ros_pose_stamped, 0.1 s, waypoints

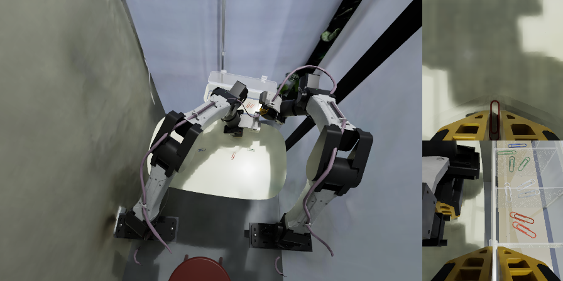R 440 -159 93, 23 70 -67, 97 -15 18, 2. L 385 -87 13, -6 -43 -90, -99 14 0, 7. Camera 8 16 817, 38 2 -92, 7 -100 1
right_pose: {position: {x: 0.4402, y: -0.1592, z: 0.0928}, orientation: {x: -0.670, y: -0.623, z: -0.355, w: 0.194}}
right_gripper: {position: 0.0023}
left_pose: {position: {x: 0.3852, y: -0.0870, z: 0.0129}, orientation: {x: 0.641, y: -0.735, z: 0.143, w: 0.167}}
left_gripper: {position: 0.0069}

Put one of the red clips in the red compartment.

right_pose: {position: {x: 0.4396, y: -0.1590, z: 0.0923}, orientation: {x: -0.671, y: -0.624, z: -0.351, w: 0.193}}
right_gripper: {position: 0.0000}
left_pose: {position: {x: 0.3789, y: -0.0674, z: 0.0279}, orientation: {x: 0.704, y: -0.678, z: 0.127, w: 0.171}}
left_gripper: {position: 0.0020}
